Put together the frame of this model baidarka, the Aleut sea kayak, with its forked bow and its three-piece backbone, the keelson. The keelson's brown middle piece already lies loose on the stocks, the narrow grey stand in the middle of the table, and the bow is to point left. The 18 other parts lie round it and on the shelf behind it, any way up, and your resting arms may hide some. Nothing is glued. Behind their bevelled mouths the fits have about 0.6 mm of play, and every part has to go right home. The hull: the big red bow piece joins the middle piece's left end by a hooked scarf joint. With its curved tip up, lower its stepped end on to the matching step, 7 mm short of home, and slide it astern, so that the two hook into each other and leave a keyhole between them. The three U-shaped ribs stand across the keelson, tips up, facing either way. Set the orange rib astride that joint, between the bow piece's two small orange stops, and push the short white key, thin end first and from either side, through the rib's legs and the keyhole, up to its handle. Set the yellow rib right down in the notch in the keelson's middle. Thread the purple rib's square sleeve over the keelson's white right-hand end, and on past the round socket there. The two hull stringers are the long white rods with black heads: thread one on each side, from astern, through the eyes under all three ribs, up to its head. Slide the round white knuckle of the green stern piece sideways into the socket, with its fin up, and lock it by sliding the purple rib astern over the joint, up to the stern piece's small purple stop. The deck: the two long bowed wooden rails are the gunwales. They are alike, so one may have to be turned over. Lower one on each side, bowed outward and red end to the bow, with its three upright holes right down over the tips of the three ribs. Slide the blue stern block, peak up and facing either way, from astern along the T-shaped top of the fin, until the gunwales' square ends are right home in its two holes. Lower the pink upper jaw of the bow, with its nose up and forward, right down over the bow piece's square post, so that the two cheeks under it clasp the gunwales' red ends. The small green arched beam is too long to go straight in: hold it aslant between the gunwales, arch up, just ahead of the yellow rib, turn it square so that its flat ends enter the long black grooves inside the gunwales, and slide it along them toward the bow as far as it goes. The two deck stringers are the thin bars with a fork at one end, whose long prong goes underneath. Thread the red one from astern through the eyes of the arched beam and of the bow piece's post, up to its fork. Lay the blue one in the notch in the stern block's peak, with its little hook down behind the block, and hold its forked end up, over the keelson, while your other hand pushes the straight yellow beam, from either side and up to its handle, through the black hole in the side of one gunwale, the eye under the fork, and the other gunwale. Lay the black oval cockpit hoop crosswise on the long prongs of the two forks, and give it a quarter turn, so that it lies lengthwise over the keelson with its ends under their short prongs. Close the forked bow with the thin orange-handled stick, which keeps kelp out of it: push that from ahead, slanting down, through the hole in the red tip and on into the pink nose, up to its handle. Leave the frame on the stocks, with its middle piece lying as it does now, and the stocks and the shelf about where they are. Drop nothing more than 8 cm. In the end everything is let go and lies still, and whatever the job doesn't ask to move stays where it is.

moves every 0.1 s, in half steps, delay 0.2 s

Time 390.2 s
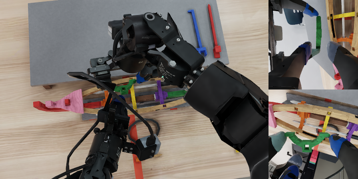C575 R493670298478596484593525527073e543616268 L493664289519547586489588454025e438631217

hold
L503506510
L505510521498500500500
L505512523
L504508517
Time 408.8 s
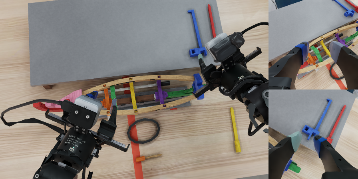C575 R542671318466563570583485554022e586621238 L487654289535540585592500462034e446633197

R525504544483534506500
R525508544483534506500
R523512539483532506500
R518510535487528504500
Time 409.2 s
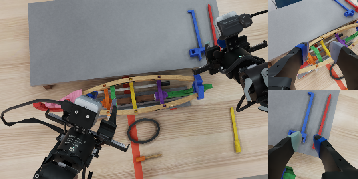C575 R547672325480572567594493535022e581623243 L487654289535540585592500462034e446633197

R512508528490522503500
R508510519492516503500
R506510517496512503500
R504512513496510503500
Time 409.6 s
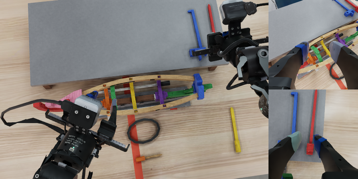C575 R550675331490577563598497519022e576624249 L487654289535540585592500462034e446633197

R502510512498508502500
R502508512498508502500
R500510512498508502500
R501506510
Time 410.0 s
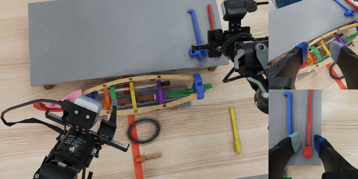C575 R551677332493579560599499513022e573624251 L487654289535540585592500462034e446633197

R499502506
R499498506
R497496506
R497496506
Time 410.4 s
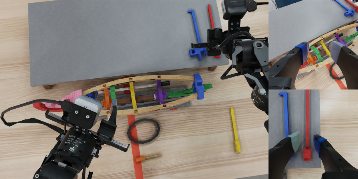C575 R552679333494580559599500510022e571624252 L487654289535540585592500462034e446633197

R496496503
R497498504
hold
hold
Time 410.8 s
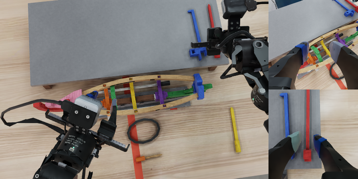C575 R552679333494580560599500510022e571624252 L487654289535540585592500462034e446633197

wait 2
R499512504
R499522508
R499524508
R499518506
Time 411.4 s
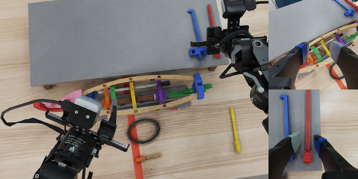C575 R551679334494579561600500510022e570625253 L487654289535540585592500462034e446633197

R499514504
R499514504
R499516504
R499516504
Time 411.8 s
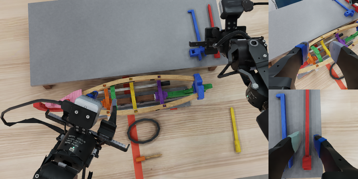C575 R551683336494579560600500509022e568625255 L487654289535540585592500462034e446633197

R499516504
R500510502498498500478
R500504500498498500478
R500502498498500500491
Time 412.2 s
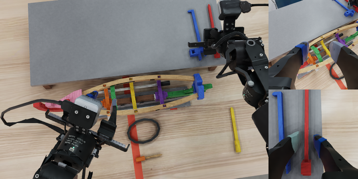C575 R551685337494579560600500510016e566625256 L487654289535540585592500462034e446633197

hold
hold
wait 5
R501472496 L502502500507512507488
R501442492 L506504503516522514488
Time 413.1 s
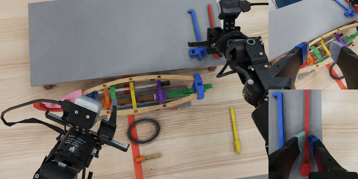C575 R551686337494580560599500510006e566624256 L487654289535540585592500462034e445633197

R502444498504498503496 L502506502512516514492
R506464472505488509496 L504504501511514511500
R511476443502480514496 L506502501513518512500
R519480432500480514496 L504504503512520514500
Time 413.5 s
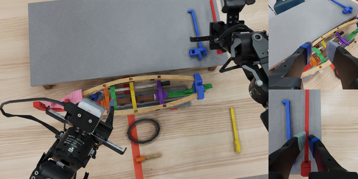C575 R551677336492580560599501512006e571623254 L487655289540537584588510453022e443632198

R496482437502480514496 L504504503512518514500
R472488436504480515496 L506502503514518514500
R460494432504478517496 L506504503514520514500
R473496456503484510496 L502502502509512509500
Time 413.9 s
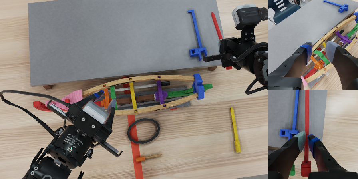C575 R551674324476578558596511524006e581623244 L488656289548533581580522444022e440631199

R475494460503486508496 L500502502509512509500
R464490453504484515496 L506502501511516509500
R454492437502480516496 L504504503512518514500
R471496458501486510496 L504502503509512509500
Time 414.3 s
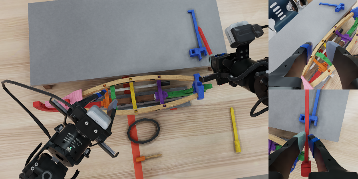C575 R545673314463575555591519536006e585622237 L489656290553531579572532439022e438630201

R468494464503486510496 L502502502509512509500
R459492456504484515496 L504502501511516509500
R449492443502480516496e502504468 L504504501512520514500
R467494461503486510496e499504478 L502502502509512509500
